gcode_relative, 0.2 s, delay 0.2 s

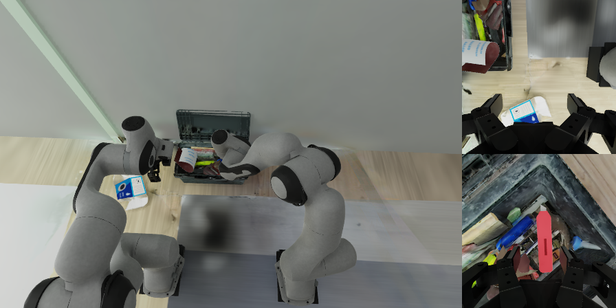R 494 23 156, 16 -11 -98, -62 -79 -1, 52. L 320 303 396, -3 0 -100, -100 0 3, 85. Camera -99 -18 1357, 47 3 -88, 5 -100 -1

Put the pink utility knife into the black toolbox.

T1 G91 G1 X-1.5 Y0.8 Z20.3 A0.0 B0.0 C0.0 S51.7
